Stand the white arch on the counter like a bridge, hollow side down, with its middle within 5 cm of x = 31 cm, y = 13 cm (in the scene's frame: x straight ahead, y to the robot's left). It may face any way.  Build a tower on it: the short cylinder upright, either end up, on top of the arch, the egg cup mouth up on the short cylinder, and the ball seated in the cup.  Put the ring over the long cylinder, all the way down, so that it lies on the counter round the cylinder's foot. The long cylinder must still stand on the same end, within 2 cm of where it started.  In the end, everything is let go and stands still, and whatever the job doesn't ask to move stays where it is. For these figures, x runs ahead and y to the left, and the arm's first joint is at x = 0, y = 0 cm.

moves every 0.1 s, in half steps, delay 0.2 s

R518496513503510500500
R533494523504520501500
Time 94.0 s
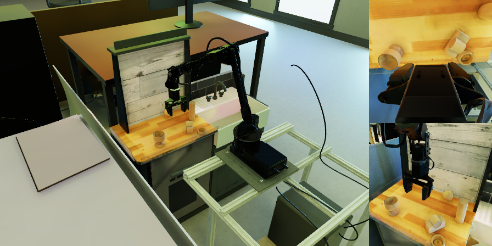C534 R494663507506599489414499449056

R544506529506530502500
R544518529506534502500
R540536523506532502492
R532544518506530502492
R523534506503520500495
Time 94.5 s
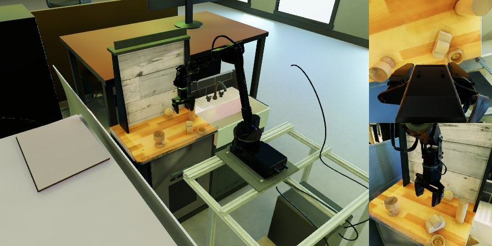C534 R503666514502600495404500472053

R513532502501516498500
R510536500501516498500
R510536500500514500500
R508530499500512500500
R505526496498510499500
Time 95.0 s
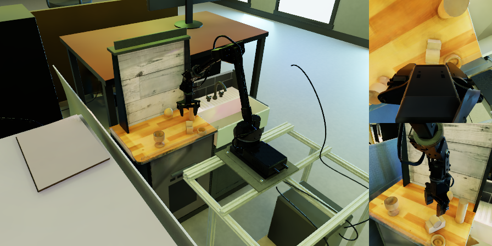C534 R506673517499600500400499491049

R503524495498506499500
R501522496498506499500
R502522494500506497500
R502522494501506498500
R502520494
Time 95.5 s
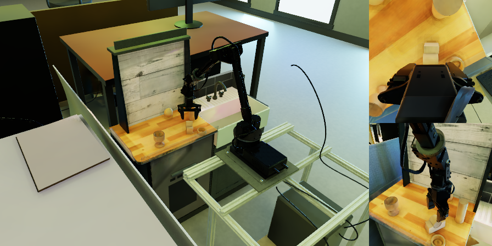C534 R507676517499600501400499498049

R500514493
R499508494
R500506493
R500506493
R499506494
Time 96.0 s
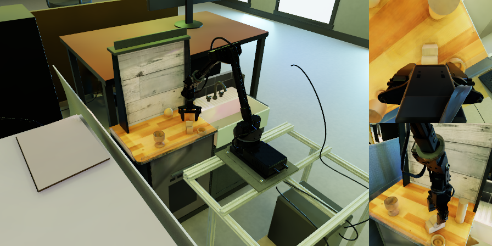C534 R507678517500600502400500500049

R499506494
R501506496
R500504497
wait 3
R494504498497500500500
R490508497
R490506497499498502500
R492508497
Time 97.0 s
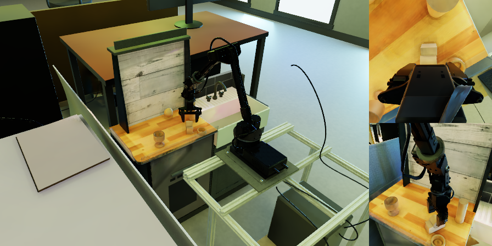C534 R508680516501600500400501500049

R496512499
R497514500
R496510502
R496504502500500500460
R496500502502500501460
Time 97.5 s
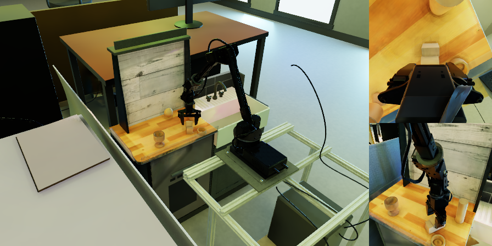C534 R507683516500600500400500499049

R496500502500500503466
R495500504500500503473
R498500503502500501473
R498498503502500501473
hold
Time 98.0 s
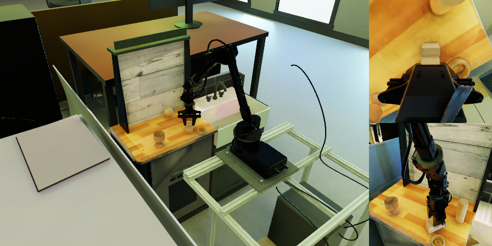C534 R507683516500600500400500499028

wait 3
R499472502500492500490
R498444506500482500490
R472450512500474500490
R441462521503468502490
R427484524503466502490
R427498519500466500490
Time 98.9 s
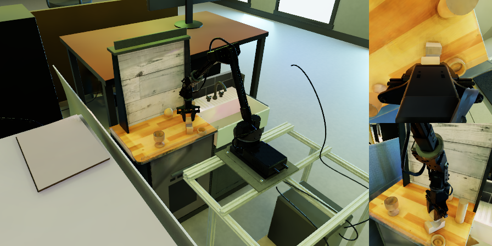C534 R500675519498600501402499481028

R453504511500478497490
R454510514501478498490
R447514516500472497490
R455512515500478497490
R467518508500480497490
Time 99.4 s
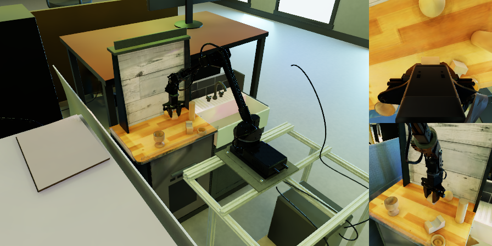C534 R487677523498600501408499461028

R470522508501480498490
R473522507500484500490
R485514504500490497490
R490514503500492497490
R492514504501492498490
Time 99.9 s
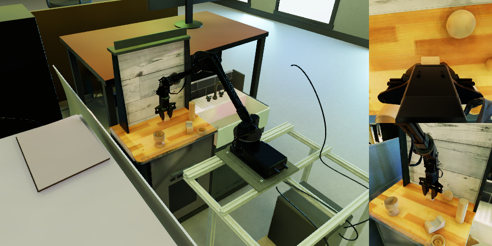C534 R480681525498600501414499449028

R493514503500492500490
R493512503500492500490
R495506504
R496508502
R496508502
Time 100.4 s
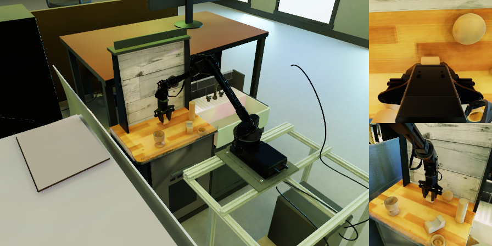C534 R479685525500600500417500445028

R497508500
R497506500
hold
hold
hold
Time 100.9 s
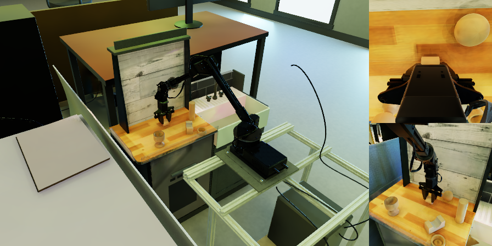C534 R479687525500600500417500445028

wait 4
R500498500500500500515
R500496500500500500515
R500492500500500500513
R499490502
R504470501497510498500
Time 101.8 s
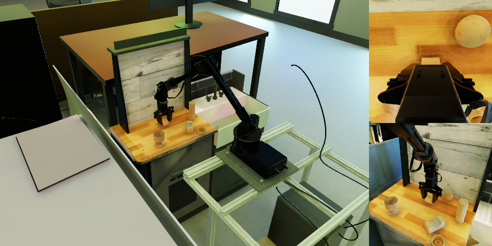C534 R479687525500600500417500444041

R509452501494518498500
R532452493490526497500
R553452491490532497500
R571464489488536496500
R579482490486536495500
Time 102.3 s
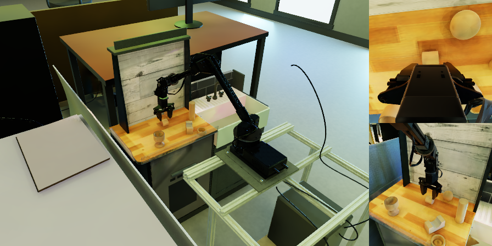C534 R484679524501600495409498458041

R577490488486536495500
R570494488488534496500
R550496492492524497500
R541500495494520498500
R536504494494520498500
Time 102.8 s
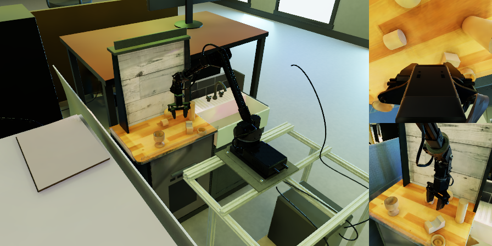C534 R498678521503599485402499480041

R537508492492520497500
R530504496496516499500
R521506495498512499500
R516506494498510499500
R515510493496510499500
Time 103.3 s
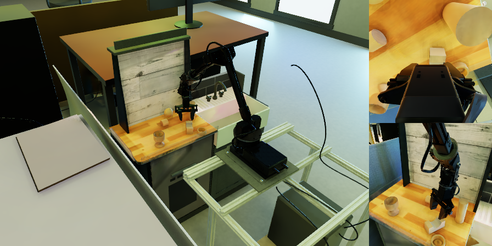C534 R504680520502598481400500491041

R513510495496510499500
R515512496497508498500
R513510495497508498500
R512508494497506498500
R509504494
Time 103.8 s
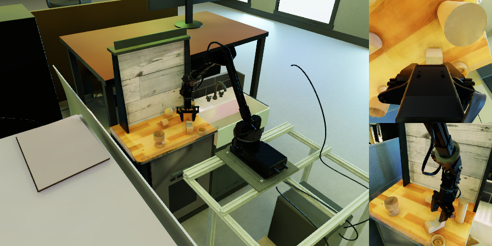C534 R506681520500598481400499495041

R509504494
R508502496
R507502497
R508502496
R505500496
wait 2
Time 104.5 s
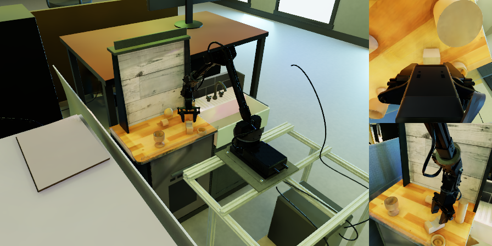C534 R507682519501598480400500496041

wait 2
R501506498
R501512498500500503500
R501516498
R502518501
R499518502
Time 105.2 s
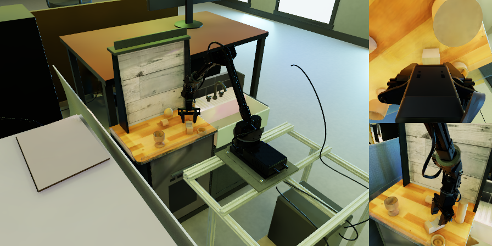C534 R507684519500598480400499498041

R499518502
R497516505
R497512505
R496508502502496501460
R495504504502496501460
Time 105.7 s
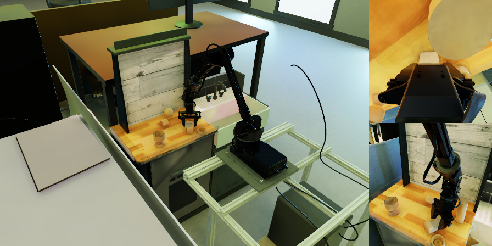C534 R507688518501598479400500498035

R498502503502496501473
R498502503502496501473
R498502503502496501473
R495500504
R499502502
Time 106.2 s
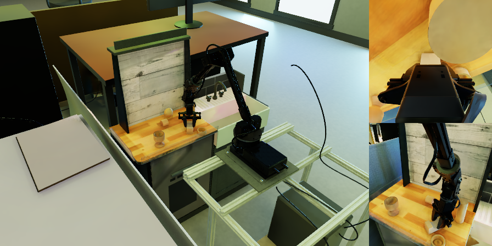C534 R507688518500598479400500497028

hold
hold
R502490501510508493490
R503480500522514486490
R499476502529516484490
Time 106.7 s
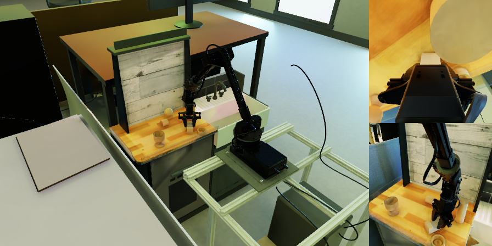C534 R507688519503599483400503501028

R501480496527518483490
R500480497527518483490
R498480496527516483490
R502480494526516481490
R503480492524518483490
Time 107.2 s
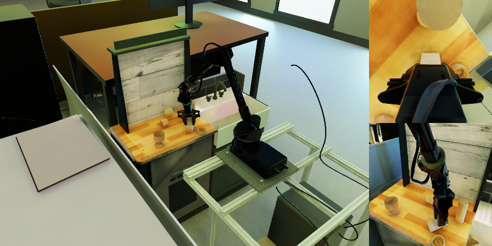C534 R508684520518598507404516522028

R500482493527518483490
R502484494527518480490
R500482493525516479490
R500482493525516479490
R500480493527518480490
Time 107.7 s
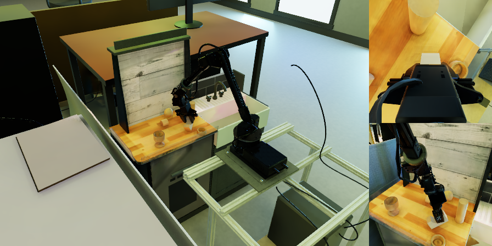C534 R508681520533591524411522540028

R498482496526518481490
R497482498528518481490
R496482495528518481490
R496484492528518481490
R496484492528518481490
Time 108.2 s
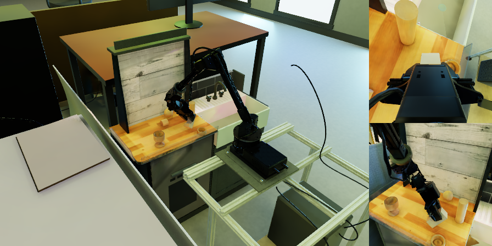C534 R509677519554575537426523563028

R497488490528518478490
R494490491528520481490
R494494488529520479490
R495498489529518479490
R497504490529518479490
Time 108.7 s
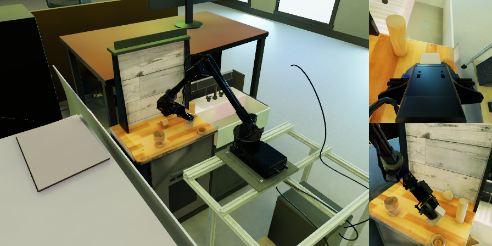C534 R508675517571557541441518578028

R497504493528520481490
R496504495528520481490
R498506496529520479490
R500508497526516481490
R501510498520514485490
